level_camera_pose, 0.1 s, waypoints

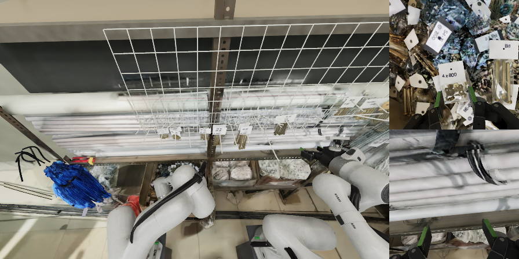R 588 674 449, -3 54 84, 100 -3 5, 88. L -165 1250 413, -19 94 27, 82 0 58, 48. Camera 1370, -1 75 66, 100 1 0
R647669362497554584600497505088 L459813353481594527582500558048

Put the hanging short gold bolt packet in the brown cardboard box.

L459812354480594527582501558048
